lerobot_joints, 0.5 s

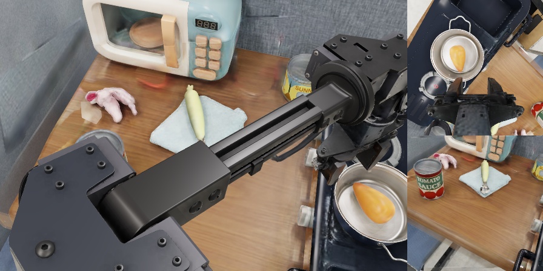R joints -31 12 -2 0 83 -76, 290 -176 153, -1 1 -100, -71 70 2, 40. Camera -5 -120 576, 53 20 -82, 35 -94 0
{"j1.pos": -31.0, "j2.pos": 12.1, "j3.pos": -2.2, "j4.pos": 0.2, "j5.pos": 82.5, "j6.pos": -76.2, "grip.pos": 76}

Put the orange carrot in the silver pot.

{"j1.pos": -20.3, "j2.pos": 6.1, "j3.pos": 4.4, "j4.pos": 1.0, "j5.pos": 81.5, "j6.pos": -66.9, "grip.pos": 79}
